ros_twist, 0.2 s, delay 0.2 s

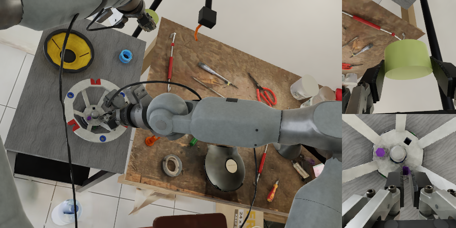R 428 67 44, 20 27 -94, 81 -59 0, 11. L 699 27 217, 45 -54 -71, 77 64 0, 55. Camera 82 235 926, 40 -37 -84, 11 -89 44

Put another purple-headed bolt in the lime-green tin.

right_twist: {linear: {x: 0.017, y: -0.015, z: 0.215}, angular: {x: 0.08, y: -0.05, z: -0.05}}
right_gripper: {position: 0.000}
left_twist: {linear: {x: 0.000, y: 0.000, z: 0.000}, angular: {x: 0.00, y: 0.00, z: 0.00}}
left_gripper: {position: 0.014}
